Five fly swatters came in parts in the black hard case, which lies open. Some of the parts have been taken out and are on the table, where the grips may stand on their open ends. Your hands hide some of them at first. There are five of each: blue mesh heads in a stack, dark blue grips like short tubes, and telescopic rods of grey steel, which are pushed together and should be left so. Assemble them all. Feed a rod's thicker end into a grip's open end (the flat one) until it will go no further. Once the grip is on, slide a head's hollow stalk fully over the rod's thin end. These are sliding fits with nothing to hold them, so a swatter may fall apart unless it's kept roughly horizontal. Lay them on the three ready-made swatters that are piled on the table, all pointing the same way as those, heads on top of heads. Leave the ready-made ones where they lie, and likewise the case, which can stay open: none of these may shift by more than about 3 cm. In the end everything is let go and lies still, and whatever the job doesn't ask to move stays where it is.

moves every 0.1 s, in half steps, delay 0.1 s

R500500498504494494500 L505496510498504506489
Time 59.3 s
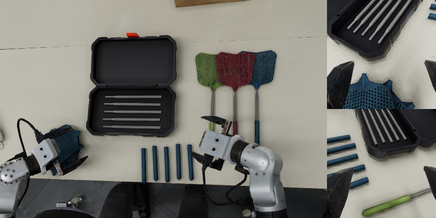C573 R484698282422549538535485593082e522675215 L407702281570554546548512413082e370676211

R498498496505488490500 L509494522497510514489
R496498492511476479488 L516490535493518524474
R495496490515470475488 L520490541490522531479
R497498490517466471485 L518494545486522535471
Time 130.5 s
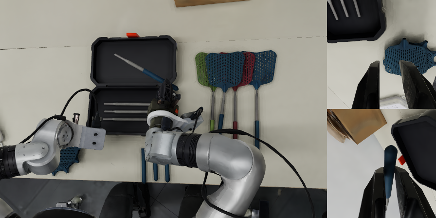C573 R466681314503539592449580468012e505637261 L409696283485598511482508402023e382632257

L466532472491488517500
L477522481493492512500
L483522487495494510500
L487524489494496508500
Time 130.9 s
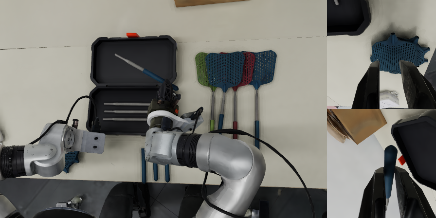C573 R467681314503539592449580468012e505637261 L405700280478597506487503401023e383635259

L487526491494496506500
L488524493496496506500
L488524493496496506500
L489524491496496506500
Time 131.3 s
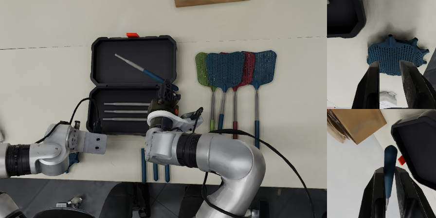C573 R467681314503539592449580468012e505637261 L405703279475597504488501401023e384637260

L490520493496496506500
L492514494496496504500
L494508494
L494508494
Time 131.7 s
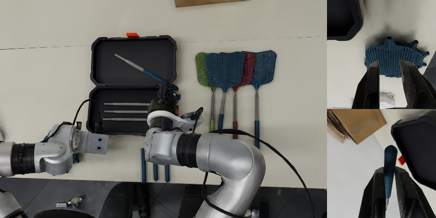C573 R467681314503539592449580468012e505637261 L404705279473596503490500401023e385638261

L494508492
L494508492
L494504496
L496502496
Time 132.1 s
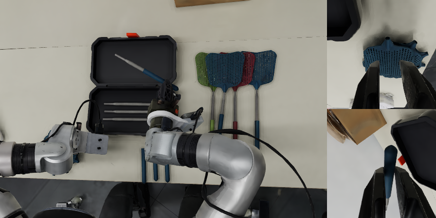C573 R467681314503539592449580468012e505637261 L404706278473596501491499400023e385639261

L498502498
hold
hold
hold
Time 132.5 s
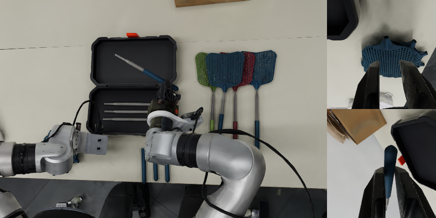C573 R467681314503539592449580468012e505637261 L403706278472596501491498400023e385640262

hold
L498516502
L494532502500496500500
L494542504500496500495
L496538508502496500495
L498528508
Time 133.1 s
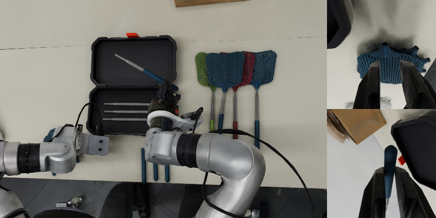C573 R467681314503539592449580468012e505637261 L402712278472596499493497400020e385643262

L500522506
L502516506
L504516504
L502510504
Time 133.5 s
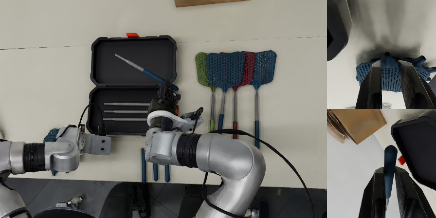C573 R467681314503539592449580468012e505637261 L402716278472596500493498400018e385647263

L502504504
L502500504502500498481
L502498502500500498481
L502498502500500498492
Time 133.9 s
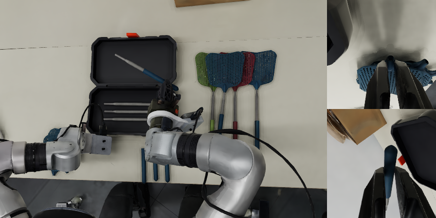C573 R467681314503539592449580468012e505637261 L402717279472596500493498400008e385647263

L502498500500500500492
L500498502502500500492
L500472498
L500446496
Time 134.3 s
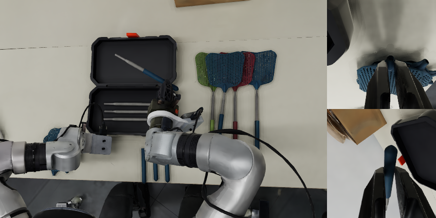C573 R467681314503539592449580468012e505637261 L402716279472596501493499400008e385646262

L506414502506504502492
L510398505508508506492
L515402523519516511492e522422493
L518418535525520513492
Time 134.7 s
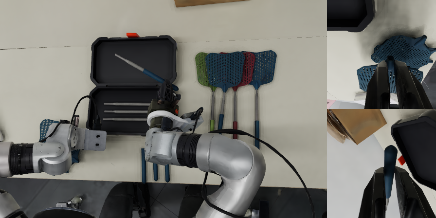C573 R467681314503539592449580468012e505637261 L404700283471595510489507401008e385636261

L520430545529522515492
L521430553533522514492
L521426559537524514492
L521424559537524514492
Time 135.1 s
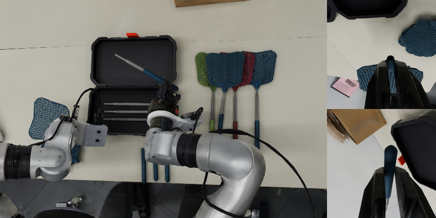C573 R467681314503539592449580468012e505637261 L408686291467589532474524407008e390625260

L525428561537524514492
L527432563537524516492
L528442567539524514492
L530448569539524514492
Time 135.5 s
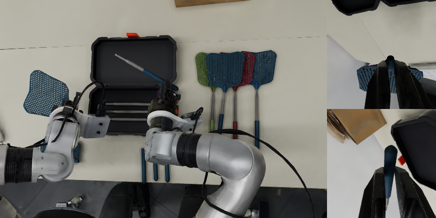C573 R467681314503539592449580468012e505637261 L413674301467576556458541419008e395619258

L532462570539524514492
L536468572541526514492
L534474574541526512492
L532476574543524512492
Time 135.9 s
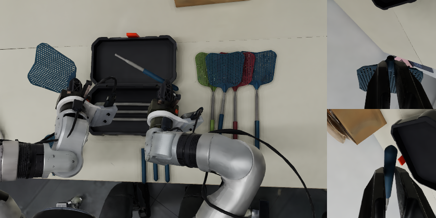C573 R467681314503539592449580468012e505637261 L419668312473560576442553438008e400620260

L534476574543524512492
L536474572543524514492
L536472572543524514492
L536474568541522512492
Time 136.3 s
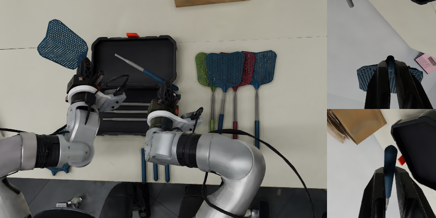C573 R467681314503539592449580468012e505637261 L426666324483539590430560461008e403625264

L523478549530516508492
L523490523520508505492
L526500503512504503492
L530508496508502502492
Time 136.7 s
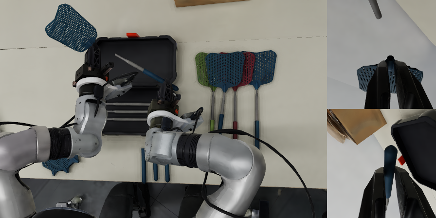C573 R467681314503539592449580468012e505637261 L431666331490525596425562476008e407630267

L520502497508500500492
L516500499506500500492
L512498497
L510498497
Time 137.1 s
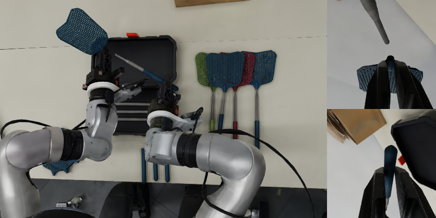C573 R467681314503539592449580468012e505637261 L436668330492523597424562479008e411633268

L508502498
L508502498
L508502496
L504500498
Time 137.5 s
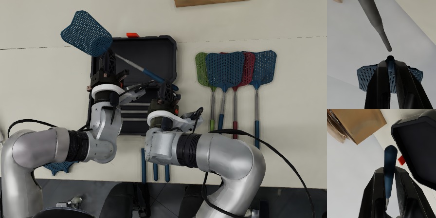C573 R467681314503539592449580468012e505637261 L438669329492523597424562479008e413634268

hold
L494496502
L496496502
L496496502
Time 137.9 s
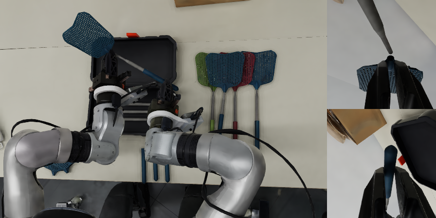C573 R467681314503539592449580468012e505637261 L439669328492522597424562479008e414634268

L498496502
hold
hold
hold
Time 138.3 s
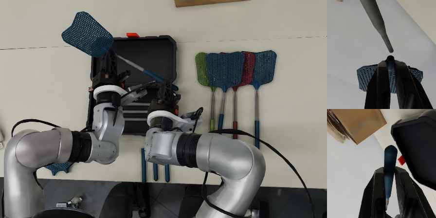C573 R467681314503539592449580468012e505637261 L438669328491522597424562479008e414634268

L500502504
L500506508
L502508506
L506506502
L510504497
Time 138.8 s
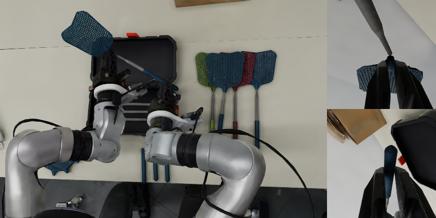C573 R467681314503539592449580468012e505637261 L438669329490521597425562479008e414635269

L510504495
L508506496
L504506498
L504508498
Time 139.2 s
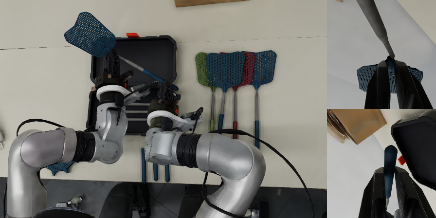C573 R467681314503539592449580468012e505637261 L440670329491521597424562480008e415636269

L504508498
L502510500
L502510500
L504510500
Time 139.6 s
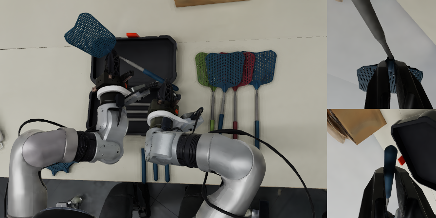C573 R467681314503539592449580468012e505637261 L440671329490521597425562479008e416636269

L504506500
L504504498498500496492
L504504498496500492492
L506504498491498482492
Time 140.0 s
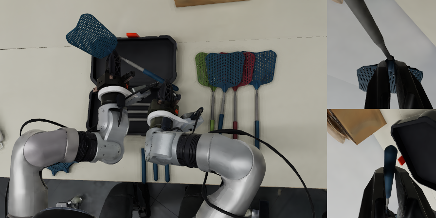C573 R467681314503539592449580468012e505637261 L440671329491522597425563479008e415637269

L504504498487496475492
L506506496484496469492
L510506493482498467492
L512504493482498465492
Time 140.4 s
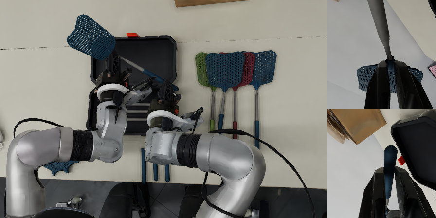C573 R467681314503539592449580468012e505637261 L440671328491529595436571472008e413637269

L514502493482498465492
L512502495489500477492
L512500497495502488492
L510500497
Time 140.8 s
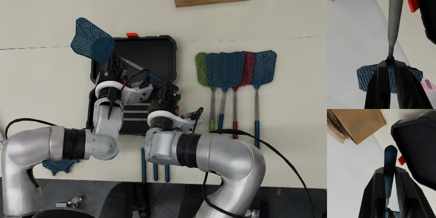C573 R467681314503539592449580468012e505637261 L441672328494538592449578465008e409638269

L506498498
L506498498
L506498498
L504498500
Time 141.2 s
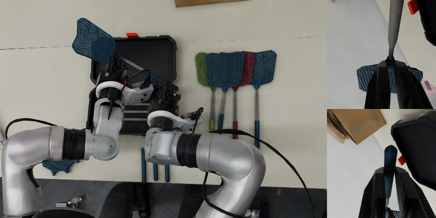C573 R467681314503539592449580468012e505637261 L442672327495538592449578465008e409638269

hold
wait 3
L504502498
L508502496
L512504495
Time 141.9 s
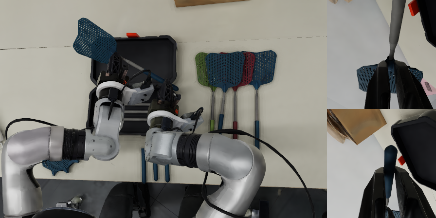C573 R467681314503539592449580468012e505637261 L442672327496538592449579465008e409638269

L512504495
L510504495
L510504495
L508504496
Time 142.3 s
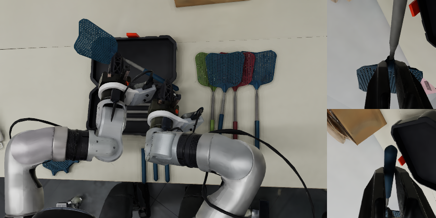C573 R467681314503539592449580468012e505637261 L443672327495537593450579465008e411639269

L508504496
L508504496498504500514
L508504498498502500512
L506504498498502500510
L496500502
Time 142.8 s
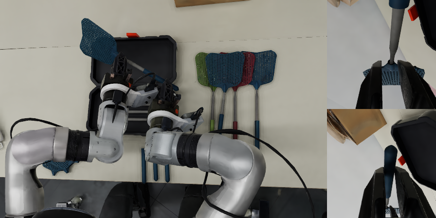C573 R467681314503539592449580468012e505637261 L445672326497538592449579466018e411639269

L494500502
L494500502
L494494492
L493488480
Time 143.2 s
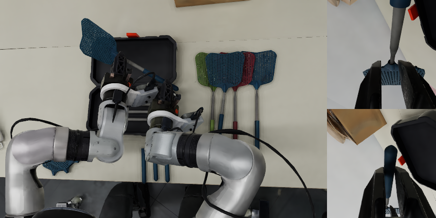C573 R467681314503539592449580468012e505637261 L444672326496538592449579465019e411638269

L484476467
L478466461
R516500491496504504490 L478484469492500496500
R529500482492510508490 L489506479484500493500
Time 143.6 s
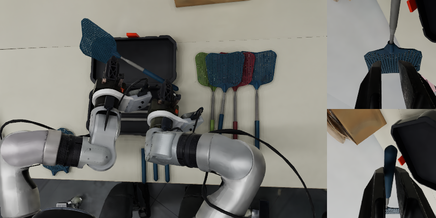C573 R467681313503539592449580468012e506636261 L440668322496539592450579464019e408635269

R552498469485520517490 L491524486473498485500
R562500461479524521490 L491532488465496482500
R546500470485518517490 L495526490473498487500
R540504468483516519490 L499526490471500485500
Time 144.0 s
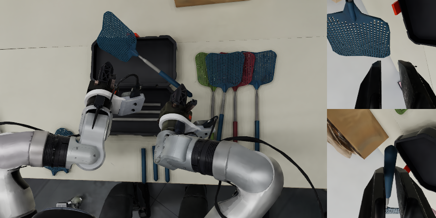C573 R477680309510546588438573469012e512635255 L438671319497552585457576451019e403634268

R548506463481520521490 L491530490467498484500
R545504472485518517490 L494522492473498485500
R538512468485516519490 L497524490473500485500
R544518464483518525490 L495528488467498484500
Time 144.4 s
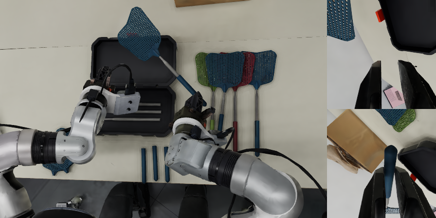C573 R485680305514555582428563470012e519633248 L436675318500566575464570438019e398634267

R560524459480524531490 L487534489461496478500
R552532455478522535490 L493534486459496478500
R550536457480520535490 L493536486459496476496
R550538457480522535490 L495536486459498476500
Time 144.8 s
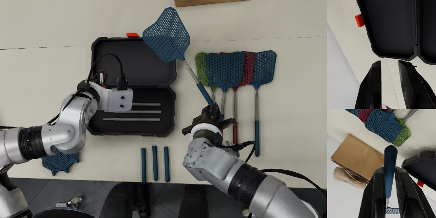C573 R496683298515565574415546476012e524632237 L433681316505581558474558423019e393635265

R550540457480520535490 L495538484457496476500
R552540457480522535490 L497536484459496476500
R556540457480522535490 L499538484459496476500
R554540459480522535490 L497540484459496476500
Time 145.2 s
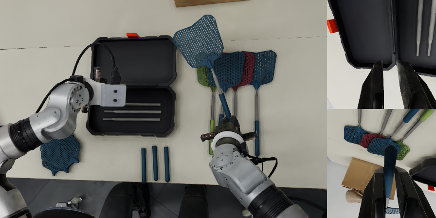C573 R505689292509575565404525484012e527632226 L430688313514592536483538409016e391638265

R552548461478522533490 L499542484459496476500
R550556461476522531490 L501542482459496476500
R533542472481516521490 L505524488473500481500
R519546481481510511490 L506516492479500483500
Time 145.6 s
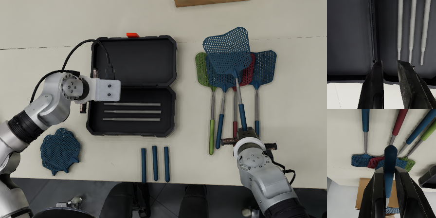C573 R514696286502583556400507494012e527632221 L428696311524596514490517402016e390643265

R507550488480506507490 L506516492481500485500
R507558488478506505490 L503520490479498487500
R509548489482506503490 L506514492481498487500
R508540492484506503490 L510514493487500491500
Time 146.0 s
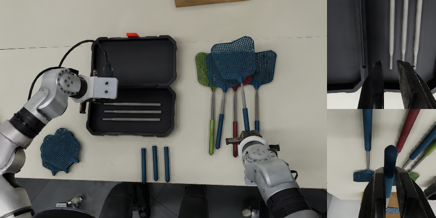C573 R515704285501588547400503495012e527634225 L428700310530595503493506400016e391646266

R506534492486506503490 L512516495494500492500
R505530490488504503490 L514514495496502494500
R503526488488504503490 L512512497496500494500
R503526488490504501490 L514512497
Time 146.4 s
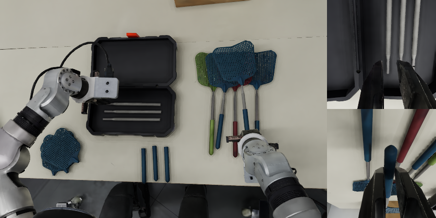C573 R516708286501591542400503496012e527635230 L428703309533595499493501400016e392648266

R503526488488504501490 L512512497
R505526488488504501490 L512512497
R505518490492504502490 L512506499
R505514486494504502490 L510500499
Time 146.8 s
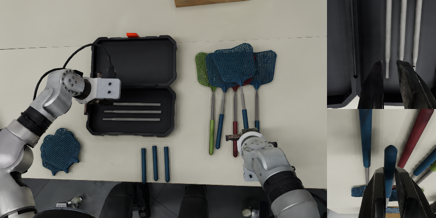C573 R516711286501592539400503496012e527636232 L429706309533594498494500400016e393650267

R503510486494504502490 L508498498
R503508488 L508498498
R503508488 L508498498
R503508488 L506498498
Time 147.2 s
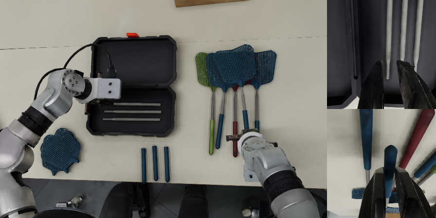C573 R516712286501592538400502496012e527636232 L429706309533594498494500400016e393650267

R503506490 L506498498
R502504494 L504498500
R502502496
hold
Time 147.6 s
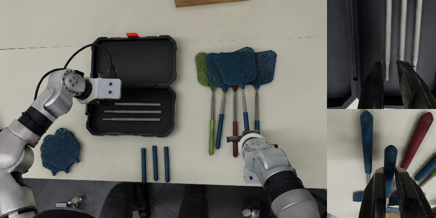C573 R516712285501593537400502497012e527636232 L430706309534594498494500400016e393650267

hold
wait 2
R500504502498500500490 L510516497498500498500
R500508504494500500490 L516534497
R498512506490500501490 L518542499
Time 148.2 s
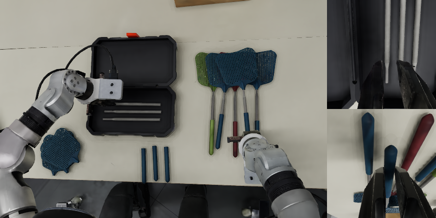C573 R517713285501593536400502498012e527636233 L431707308535594497493499400016e394651267

R496512504488500501490 L512540501498498500500
R498510506490500499490 L508532504
R498508508490500499490 L504530502
R498504506494500500490 L500526502
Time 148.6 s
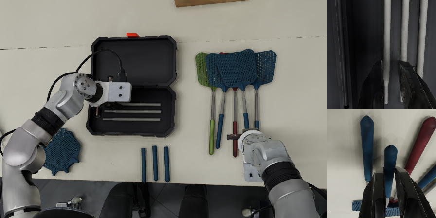C573 R516716285501596529400502498012e526637236 L435713308537593496493498400016e397655268

R500500504 L498524500
R500498504500500500514 L496514502
R500498504502498500511 L494506500
R498498504502498500509 L494504500500500502484
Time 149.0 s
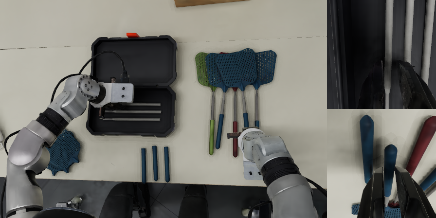C573 R517716285501596527400502498018e525638238 L435716308537593496494498400016e398657268

R496498504 L494504500500500502484
R498498504 L494504500500500504494
R500498502 L496504500500500504494
L496504500500500502494
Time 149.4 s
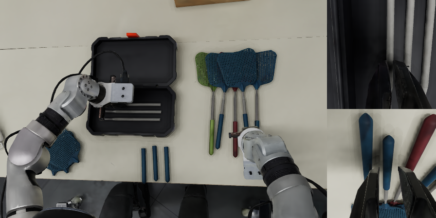C573 R516716285501596527400501498022e526638238 L435716308537593496494498400007e398657268

R500490498 L496504500
R500480494 L496504500
R499462488498500500505 L496504498
R497448484498500500505 L496502498
